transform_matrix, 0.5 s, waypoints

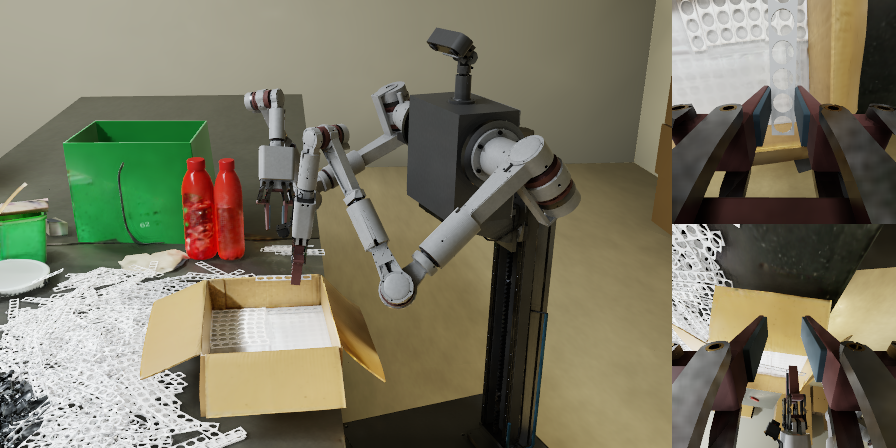R 484 -11 201, 16 44 -89, -99 12 -12, 31. L 497 194 153, 10 -10 -99, -31 -95 6, 20. Camera 941 1678 839, -32 -88 -34, -94 34 0
right matrix: -0.059 -0.986 0.159 0.484 -0.891 0.123 0.436 -0.011 -0.449 -0.116 -0.886 0.201; gripper: 0.031
left matrix: 0.945 -0.311 0.100 0.497 -0.302 -0.948 -0.097 0.194 0.125 0.061 -0.990 0.153; gripper: 0.020

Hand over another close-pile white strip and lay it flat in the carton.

right matrix: -0.058 -0.986 0.159 0.484 -0.891 0.123 0.436 -0.011 -0.449 -0.117 -0.886 0.201; gripper: 0.032
left matrix: 0.969 -0.222 0.109 0.496 -0.209 -0.971 -0.120 0.204 0.133 0.094 -0.987 0.152; gripper: 0.018
